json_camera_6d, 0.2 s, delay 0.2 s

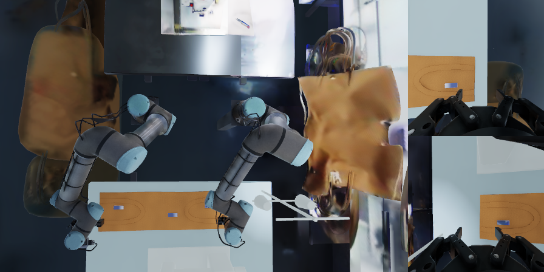R 155 464 1382, 8 5 100, -100 -1 8, 87. L -618 455 1320, -23 4 97, -97 -2 -23, 87. Camera 1548, 8 -5 -100
{"right": {"position": [0.155, 0.464, 1.382], "rotation": [-0.010, 0.999, -0.048, -0.997, -0.006, 0.082], "gripper": 0.087}, "left": {"position": [-0.618, 0.455, 1.320], "rotation": [-0.013, 0.999, -0.039, -0.973, -0.022, -0.228], "gripper": 0.087}}

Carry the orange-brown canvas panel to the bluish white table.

{"right": {"position": [0.157, 0.462, 1.349], "rotation": [-0.010, 0.999, -0.053, -0.997, -0.005, 0.081], "gripper": 0.087}, "left": {"position": [-0.616, 0.454, 1.285], "rotation": [-0.012, 0.999, -0.044, -0.972, -0.023, -0.234], "gripper": 0.088}}
